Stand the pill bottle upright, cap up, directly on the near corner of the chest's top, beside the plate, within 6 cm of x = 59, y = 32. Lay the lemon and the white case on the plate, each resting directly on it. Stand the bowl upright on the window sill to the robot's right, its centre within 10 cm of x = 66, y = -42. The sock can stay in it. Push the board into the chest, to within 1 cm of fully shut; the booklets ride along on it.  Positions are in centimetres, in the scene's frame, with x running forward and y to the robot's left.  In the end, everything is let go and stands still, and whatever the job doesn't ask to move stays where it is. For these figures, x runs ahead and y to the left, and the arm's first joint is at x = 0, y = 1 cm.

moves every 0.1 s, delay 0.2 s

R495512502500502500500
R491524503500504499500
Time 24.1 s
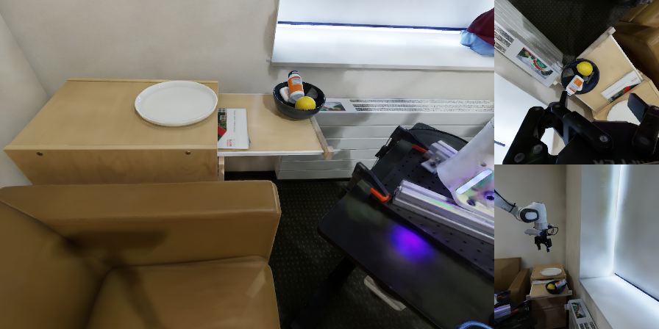C546 R583528423480598506436491423084e656440317

R485537505500506499500
R481545507500508498500
R479546507499508498500
R477547508499508499500
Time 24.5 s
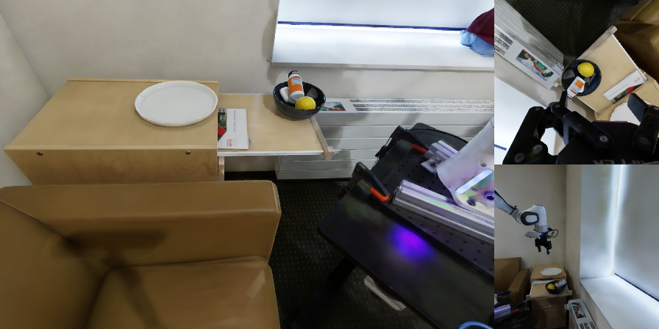C546 R582534423481598506434492425084e654439320

R477546508499509499500
R477546508500509499500
R477546508500509499500
R477547508500509499500
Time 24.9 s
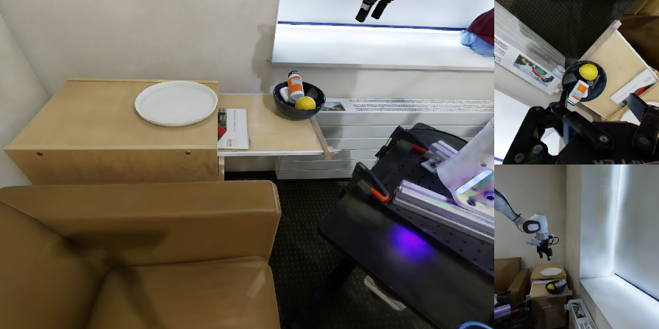C546 R576549425484598507427493432084e644435329

R477546508499508499500
R477547508499508499500
R477547509499509499500
R477546510500509499500
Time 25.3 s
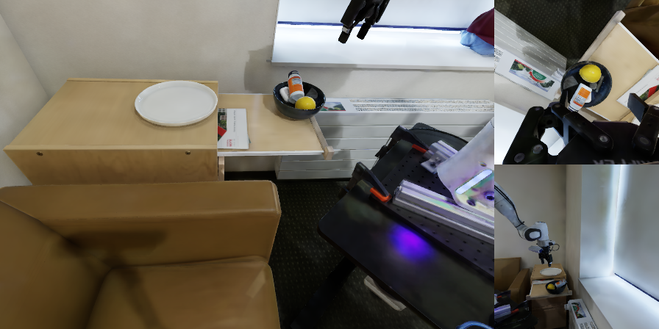C546 R572561426485599508423494437084e635433338

R476546512500509499500
R475547513500508499500
R475547513500508498500
R476548514500508498500
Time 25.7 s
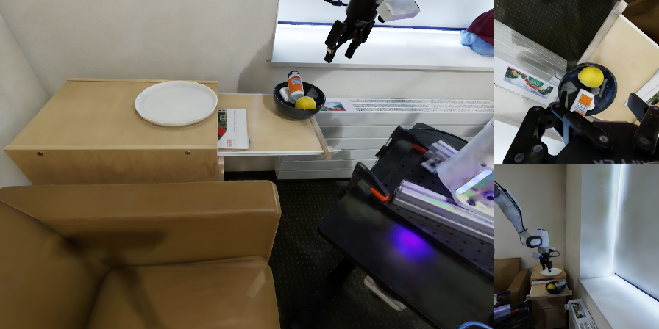C546 R567576427487599509418494444084e622435350

R477547514500508498500
R479543513500507499500
R482536512500506499500
R485530511500506500500
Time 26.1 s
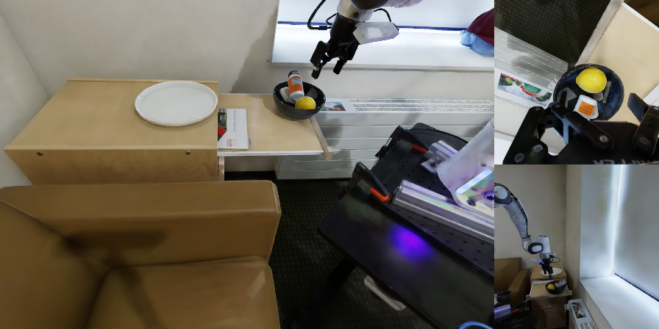C546 R562589429490599509414496449084e610439360

R487524510501506500500
R489520509501505500500
R491516508501505500500
R491514507501504501500
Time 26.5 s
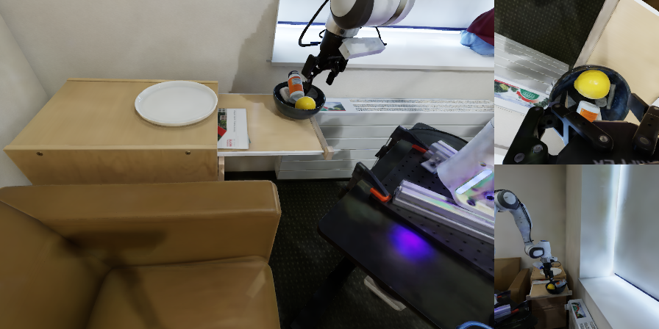C546 R560596430492599509412497453084e603443365

R491512506501504501500
R491511505501504501500
R492511506501504501500
R492510506501503501500
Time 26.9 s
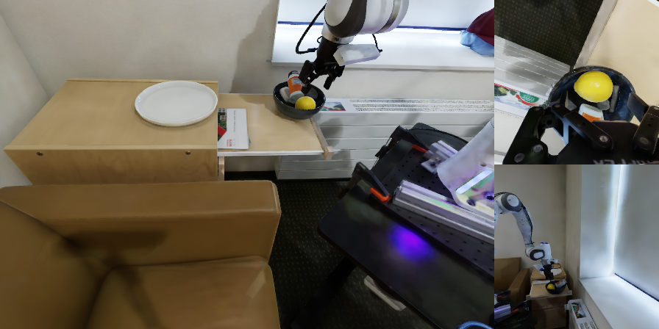C546 R559601431493599509410498456084e599446368

R493507506
R493505505
R494502505
R494501505
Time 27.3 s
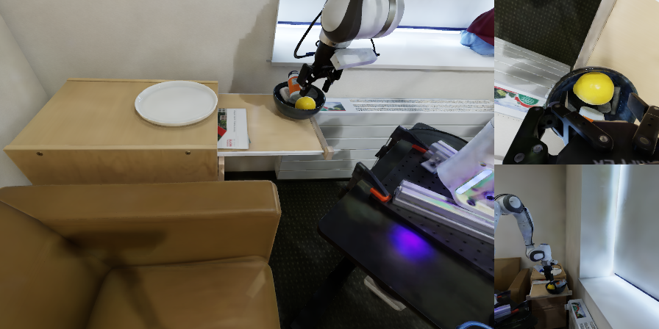C546 R559603431493599509410498457084e597447369

R494500505
R495500505
R496501504
R497501503
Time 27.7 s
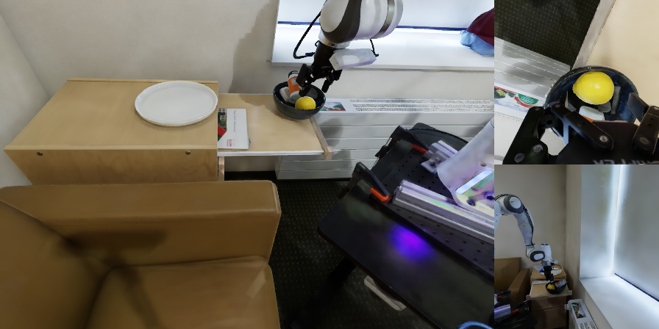C546 R558603431493599510410498457084e597448370

R499501502
hold
hold
hold
